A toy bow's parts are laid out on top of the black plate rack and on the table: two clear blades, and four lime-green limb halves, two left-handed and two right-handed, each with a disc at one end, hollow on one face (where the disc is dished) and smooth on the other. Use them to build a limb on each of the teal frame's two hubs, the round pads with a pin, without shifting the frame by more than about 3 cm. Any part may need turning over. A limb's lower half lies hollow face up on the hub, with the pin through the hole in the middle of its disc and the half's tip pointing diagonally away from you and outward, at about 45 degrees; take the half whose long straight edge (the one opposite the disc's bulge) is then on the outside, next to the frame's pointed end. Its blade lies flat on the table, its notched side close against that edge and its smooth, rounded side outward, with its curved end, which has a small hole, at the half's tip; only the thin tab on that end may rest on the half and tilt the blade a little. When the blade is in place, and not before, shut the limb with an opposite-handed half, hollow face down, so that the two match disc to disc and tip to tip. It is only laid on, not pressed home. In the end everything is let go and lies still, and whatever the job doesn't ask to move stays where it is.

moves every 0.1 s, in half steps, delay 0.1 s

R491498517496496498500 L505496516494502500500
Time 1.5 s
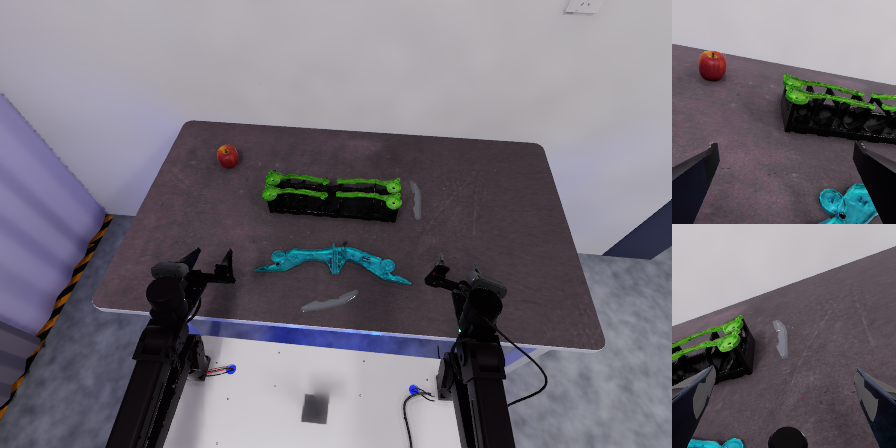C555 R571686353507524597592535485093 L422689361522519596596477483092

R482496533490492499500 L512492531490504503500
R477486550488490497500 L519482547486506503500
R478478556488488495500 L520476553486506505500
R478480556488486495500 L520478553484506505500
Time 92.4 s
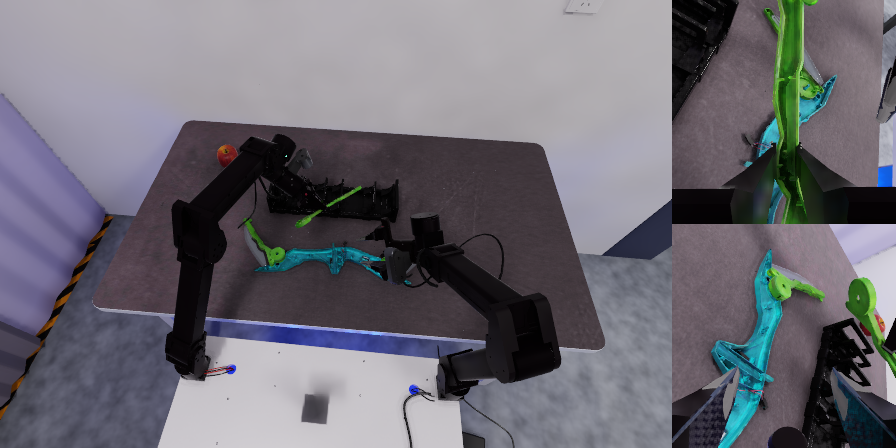C555 R512696364417547530482426564061 L493689395575563482519452414015

R456458507515524537500 L524478476468486476490
R460458509517524539500 L523476480470486476490
R465458512517522539500 L521476483470486476490
R469460512517522539500 L517478485470484476490
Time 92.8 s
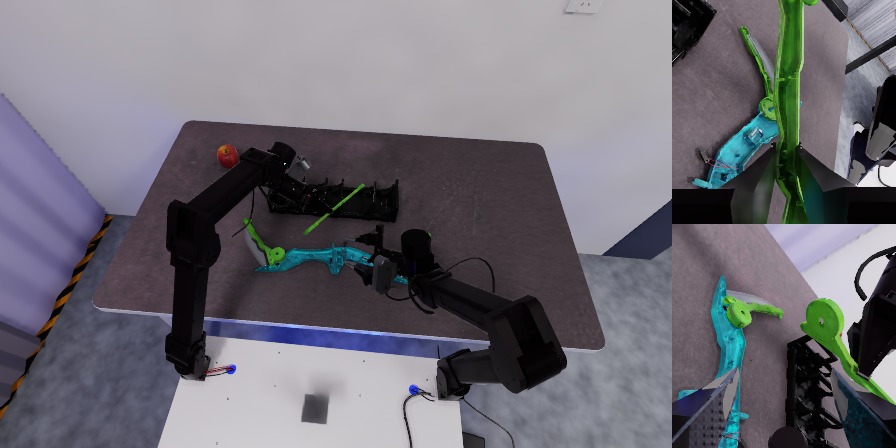C555 R504692363414527543506421561061 L497688390584549478520433428015

R483464511514516527500 L512482493483490483490
R487466511514516527500 L512482495483490483490
R485470511514518529500 L510482493481490481490
R489476509512516525500 L508482495483492483490
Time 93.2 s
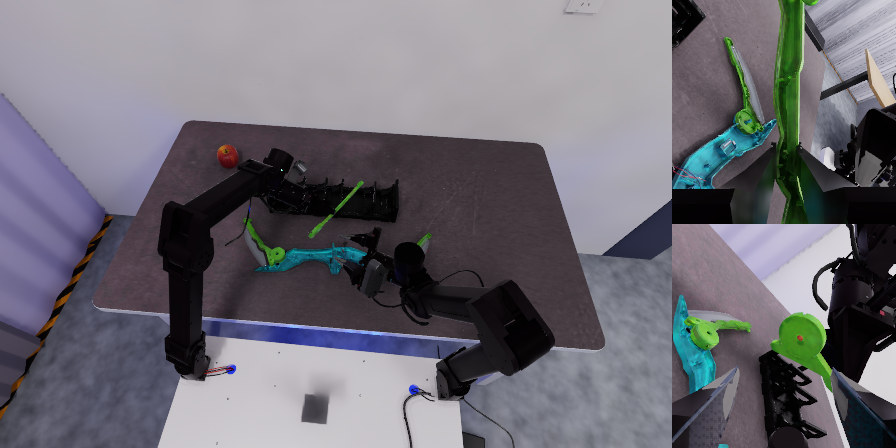C555 R499690364415511551523420555061 L499687388591537479519422441015

R495470510512516525500 L508482499489494487490
R495472510512516527500 L506484498489494489490
R495476508512514525500 L504486498491494489490
R497474510509510519500 L502488500495498492490
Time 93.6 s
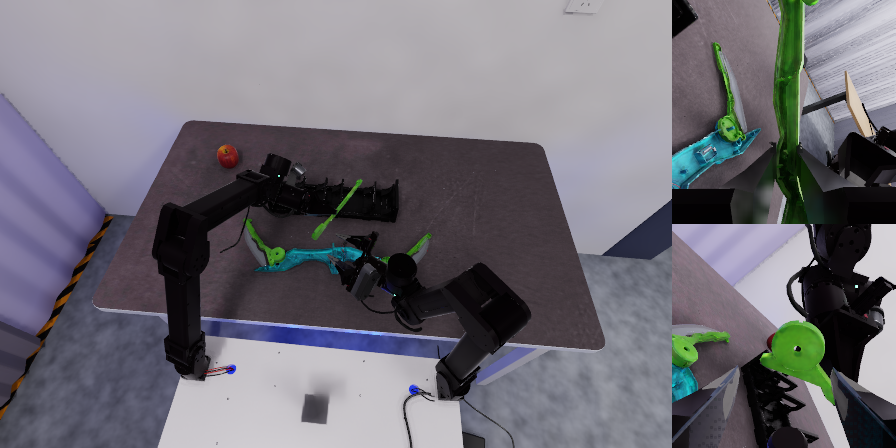C555 R496689365419499558537422550061 L500686388594529481516415450015

R497474510509506511500 L502488500
R499480508507504508500 L502490498
R500484506504504506500 L502492500
R502486504504504506500 L502490500
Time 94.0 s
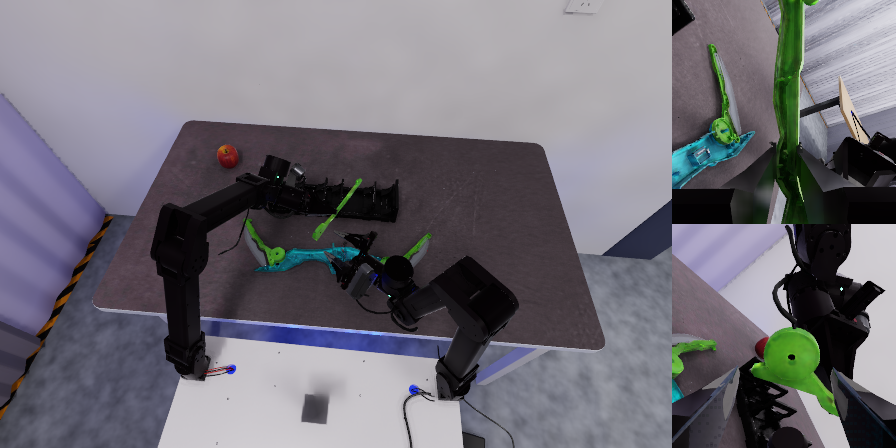C555 R494687366420494559542423548061 L500686388594527481515414452015

R504486504504504504500 L502492500
R504488504504504504500 L500494500
R504488504504504504500 L500496500
R504488504504504504500
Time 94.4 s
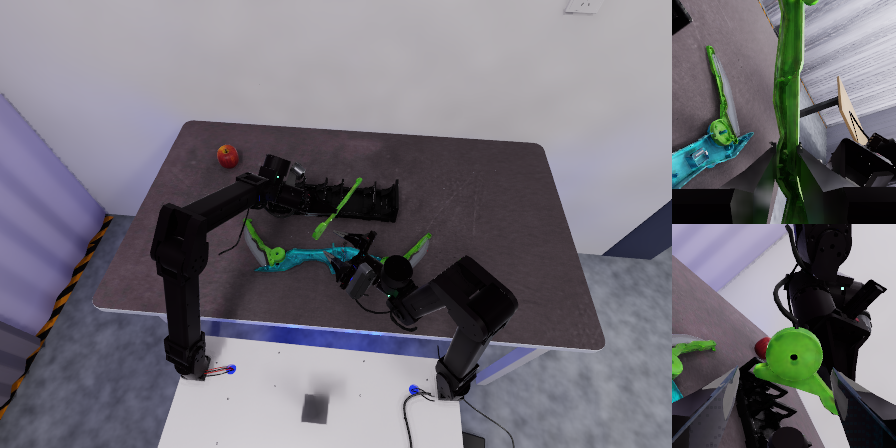C555 R494687366420493560542423548061 L500685388595526481514414451015

R504490502
R502494500
R502496500
hold
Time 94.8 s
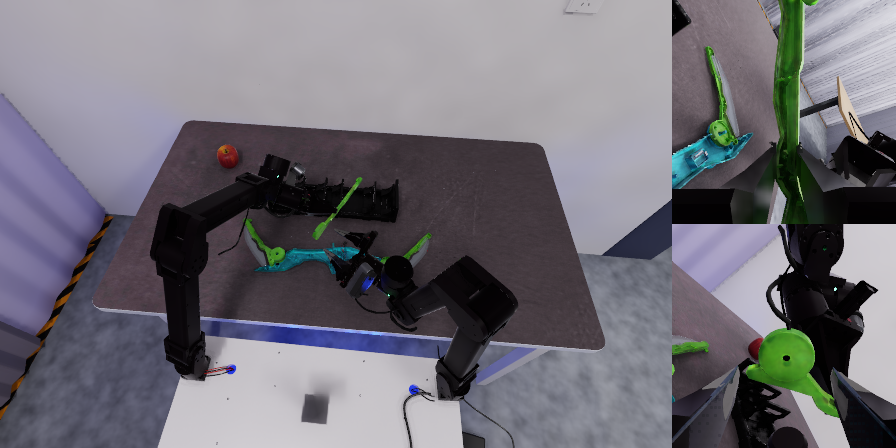C555 R495685367421491561544423546061 L500685388595526481514414451015

hold
R489498511500500502500
R479498519
R476498524498498504500
R485500513
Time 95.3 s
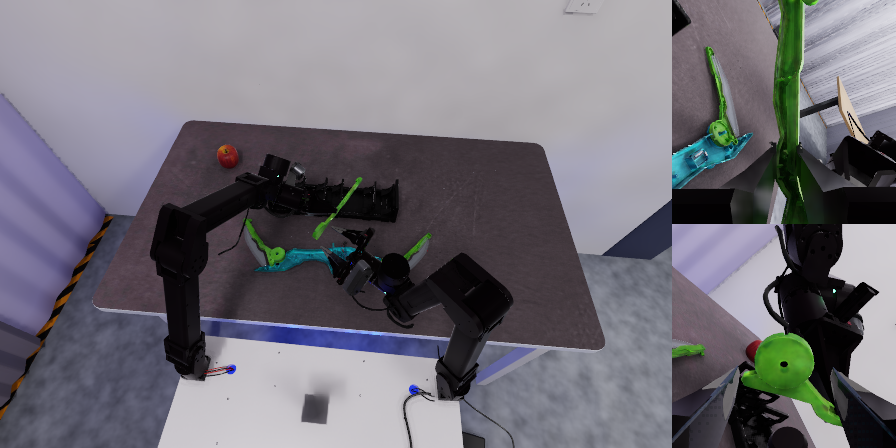C555 R492685369421490561545423545061 L500685388595526481514414451015

R487500511
R487500511
R485502511498498502500
R485506511
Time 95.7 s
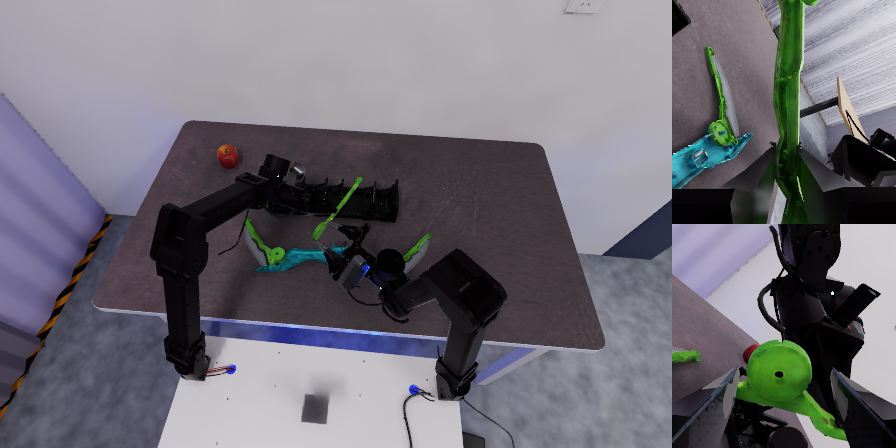C555 R490684371421489560546424546061 L500685388595526481514414451015

R489504509
R491500509
R489500509
R490502507
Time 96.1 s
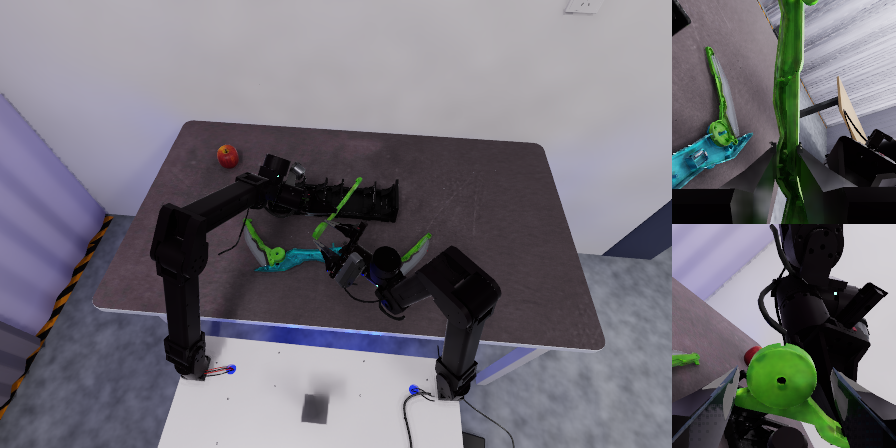C555 R488684373421488560546424546061 L500685388595526481514414451015

R496506504
R498508502
R498506502
R498506502498500500471
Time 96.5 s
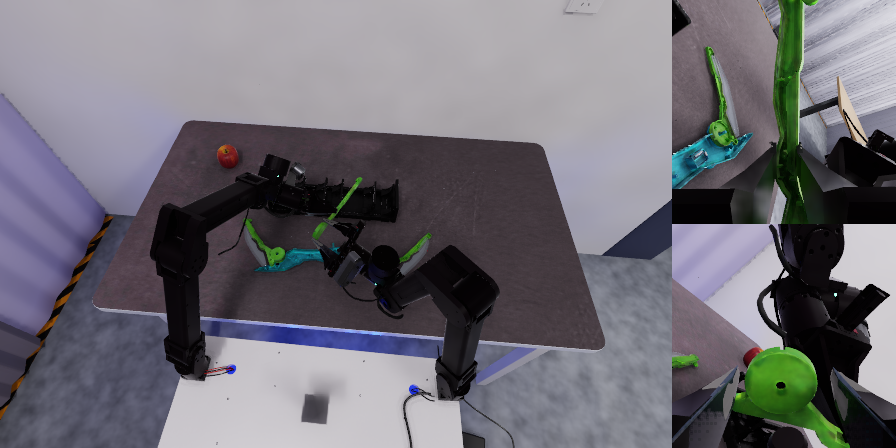C555 R487684373421488560546424546061 L500685388595526481514414451015

R498504502498500500471
R500502500498500500482
R500500502500500500488
R500500502500500500488
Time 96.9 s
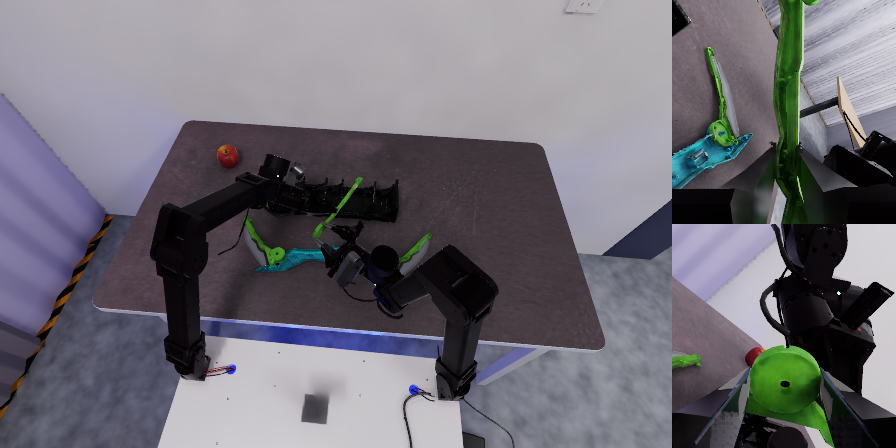C555 R487685373420489560546424547045 L500685388595526481514414451015

R500500502500500500488
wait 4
L500500500500500500516
L500500500500500500516
L500500500500500500512
hold
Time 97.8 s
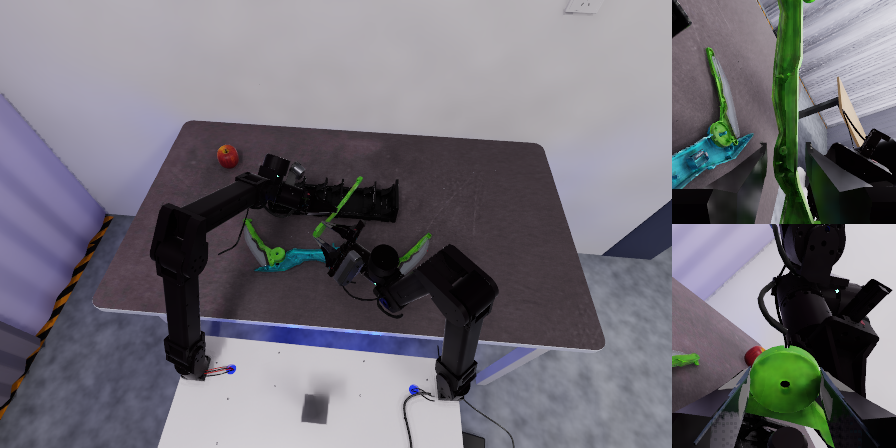C555 R487685374421489560546425547045 L500685388595526481514414450028

hold
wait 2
L484496503
L468492506
R514512499491502493490 L454490507
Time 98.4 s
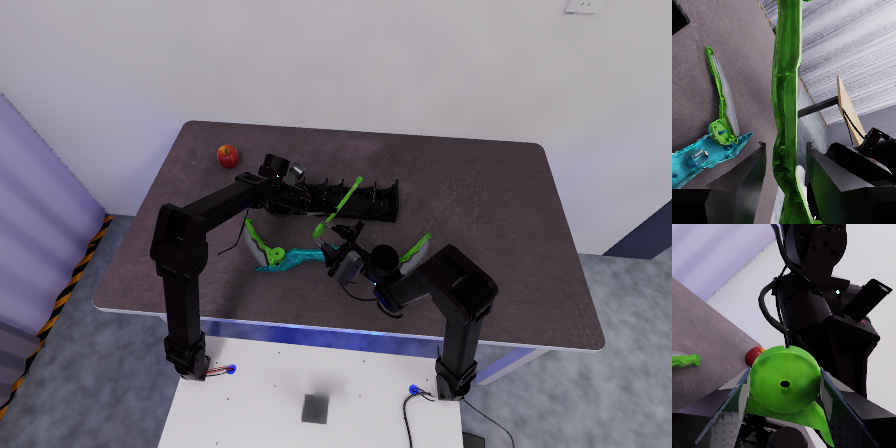C555 R487685374421489560546425547045 L499684388595526481514414450029

R530522500481506487490 L444490508
R546532503473508480490 L436492500498498504500
R552542504466508474490 L427492495499498508500
R554548502462508472490 L427494489499498510500
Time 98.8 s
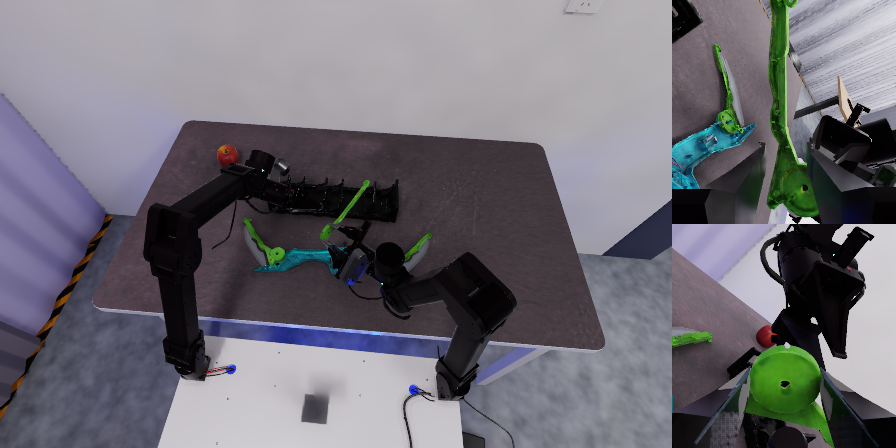C555 R493688374423502564542427553045 L488682389594527482515414451029

R554552498462508472490 L429498485499498512500
R554552496462506472490 L435502482499498514500
R554548498462506472490 L435504482499498514500
R554544498462506472490 L439504482499498514500
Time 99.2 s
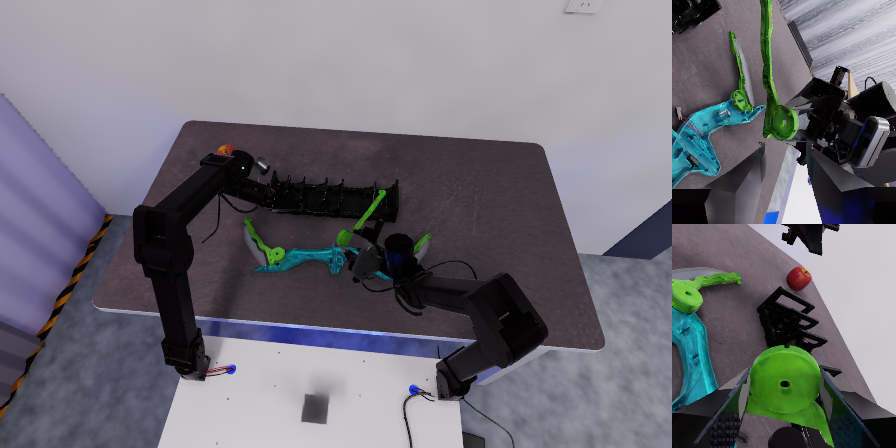C555 R504696375430530565534434567045 L476681387593533483521415451029

R554544496464506472490 L441504482499496514500
R554546494464504472490 L447502482499498514500
R554544494464504474490 L451504481497498514500
R554540492464506474490 L453506483497498514500
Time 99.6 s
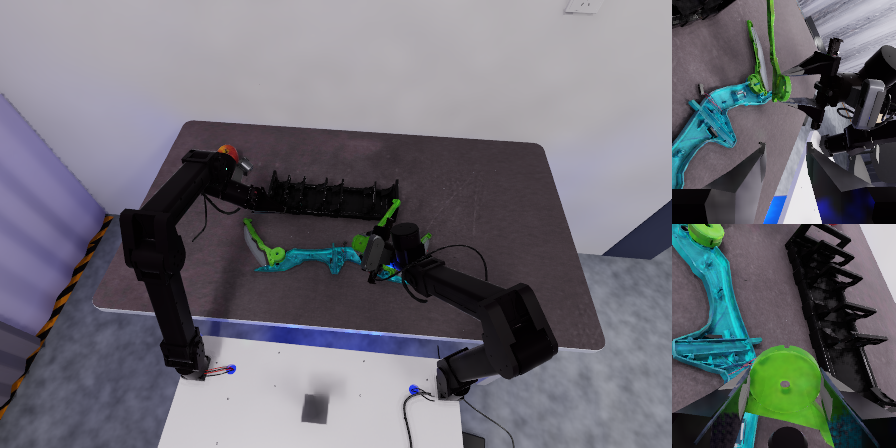C555 R515704375442556559528446579045 L465681385591540486528418451029

R552540493462506474490 L455504485497496514500
R550540493464506474490 L459504485497496514500
R548540493464506474490 L463504484495496514500
R542536493464506474490 L467504486495498514500
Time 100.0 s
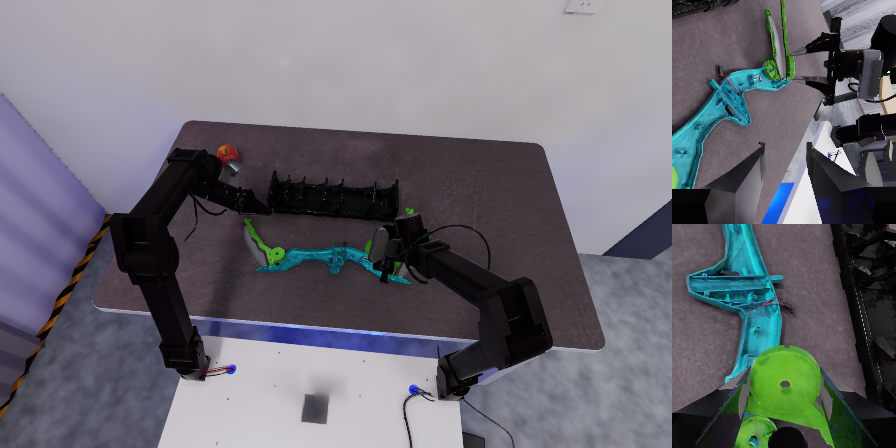C555 R525712375455576547525461588045 L458681383588547488536420451029

R540532493464508474490 L469504486495498514500
R536530494464508474490 L473504488497496514500
R534530492464508476490 L475502490497496512500
R521518491477504486490 L483504491495496508500
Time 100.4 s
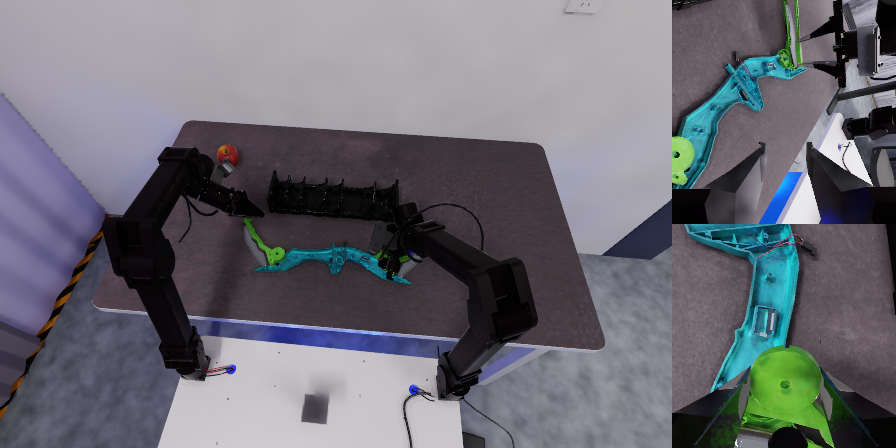C555 R532718375471591530525477594045 L453681381584553489542424451029

R517516491477504486490 L485506493495496510500
R514516495475506484490 L487504493495496510500
R512514493479506485490 L489502493495498508500
R509514489477506486490 L492504495495498508500
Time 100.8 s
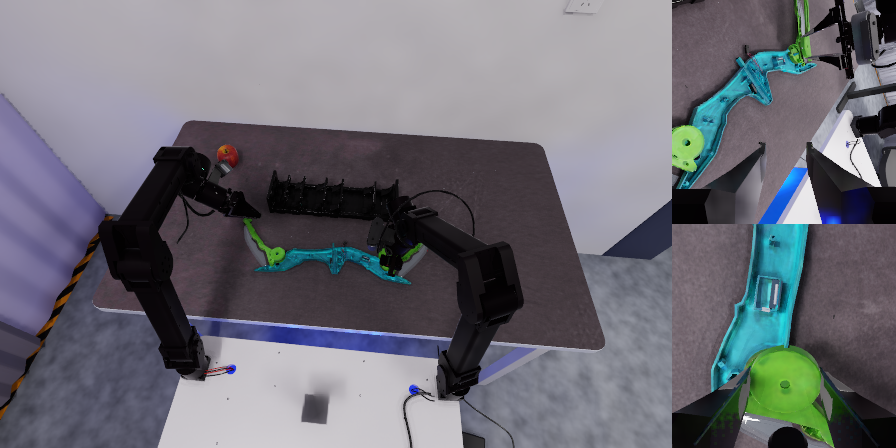C555 R535722374482597518526487596045 L450681381581557490547426452029

R507512491475506486490 L492502495494496506500
R507512491475506484490 L494502494494496506500
R507512487481504487490 L496500496496498504500
R503512490485502493490 L496504496
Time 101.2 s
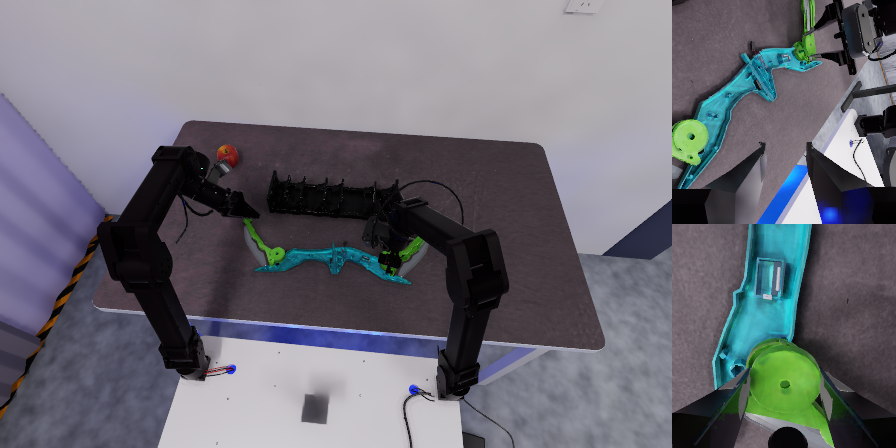C555 R536724374492600505529497596045 L450681381580560491549427453029

R502510494492502497490 L498502496
R500506496 L498502496
R500500496 L498502496
R500500496
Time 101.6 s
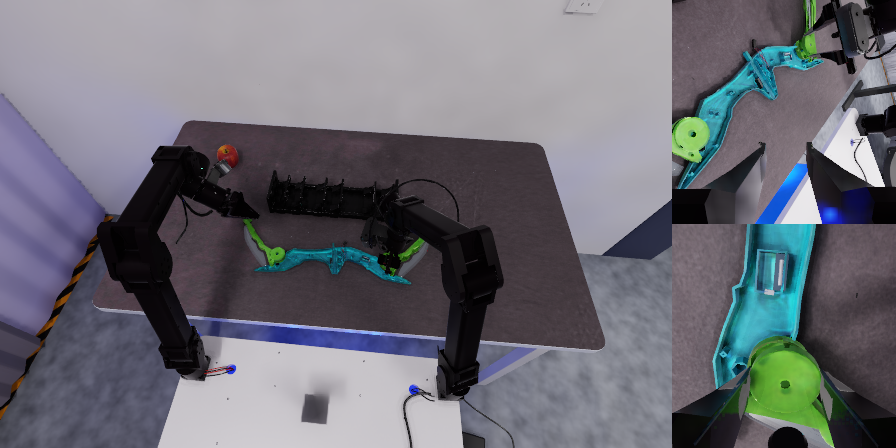C555 R537726373495600502530500596045 L449681380579560490550427454029

R500500496
R500500496
R500500494
R500500496
R498500496
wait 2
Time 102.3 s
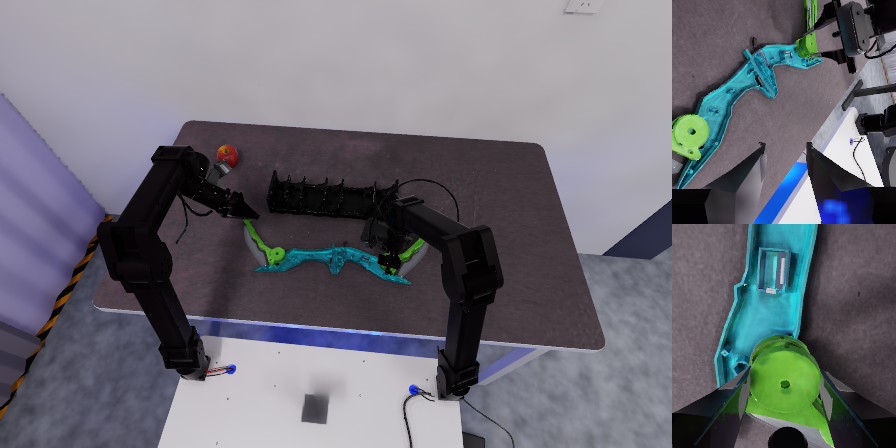C555 R537726373496600501530500596045 L449681380579560490550427454029

hold
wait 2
R500504498
R500510496
R500514498
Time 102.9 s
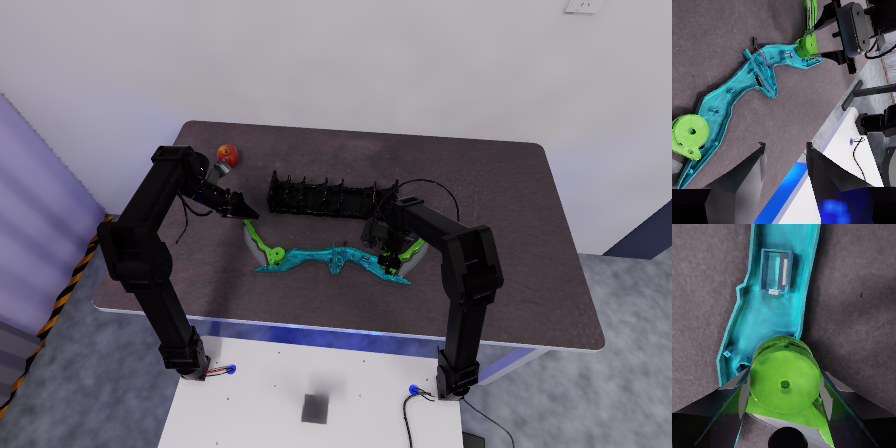C555 R537726373495600501530501595045 L449681380579560490550427454029

R498516502
R498512502
R498510500
R498504500
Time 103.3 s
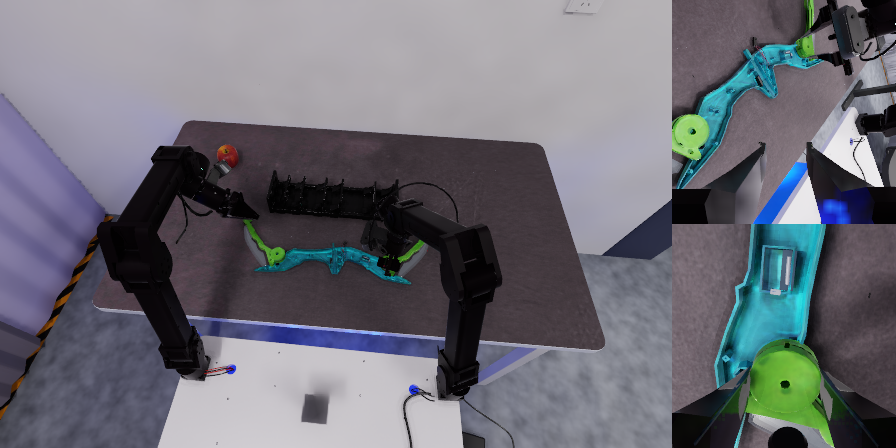C555 R537728372495600500530501595045 L449681380579560490550427454029

hold
R500502502500500500514
R500502502500500500512
R500502500500500500509
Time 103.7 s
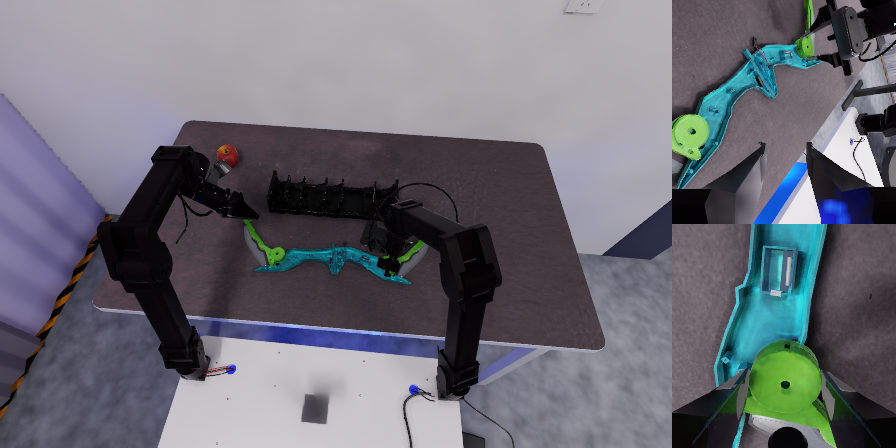C555 R537729372495600500530501595052 L449681380579560490550427454029

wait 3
R500488500
R500476500
R500448500
R500430500
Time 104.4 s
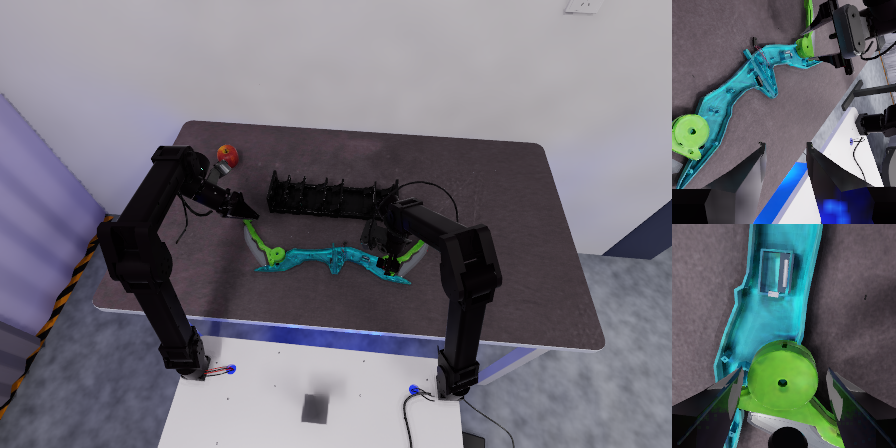C555 R537726373495600501530501595056 L449681380579560490550427454029

R505416484510500505537
R512412467521500509537
R508442473516500505524
R505478490506500502506
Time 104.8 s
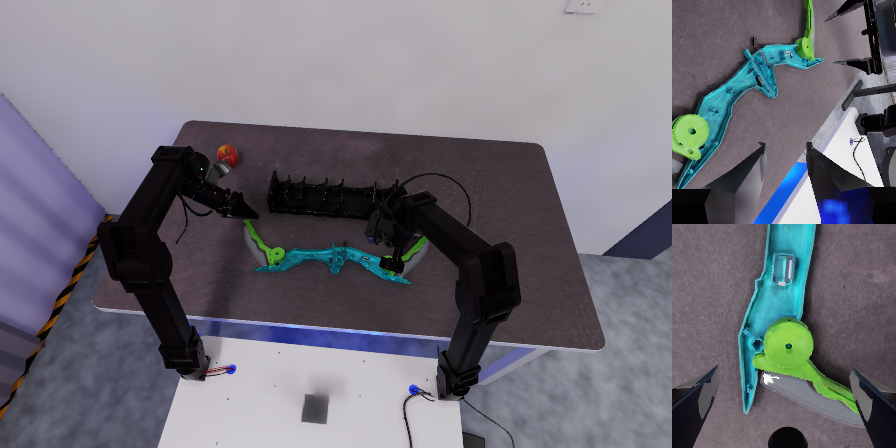C555 R538711370491599509530494595089 L449681380579560490550427454029

R502502498
hold
hold
hold
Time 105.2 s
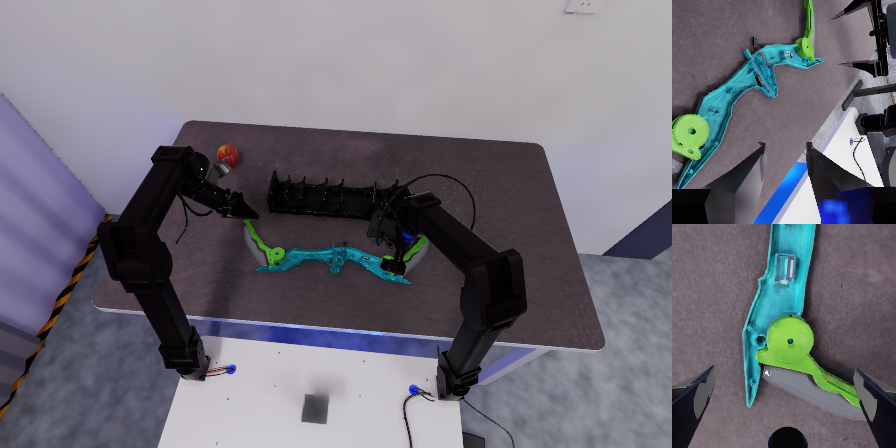C555 R538710369491599511530493595092 L449681380579560490550427454029

hold
hold
hold
hold
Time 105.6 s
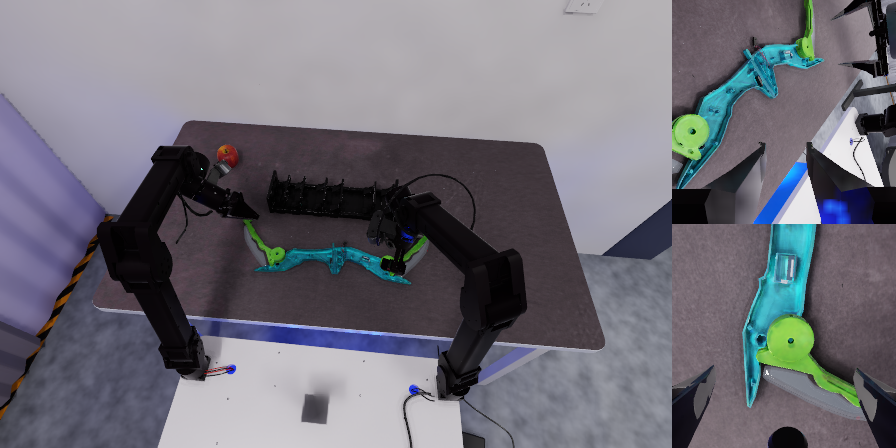C555 R538710369491599510530493595092 L449681380579560490550427454029

hold
hold
hold
hold
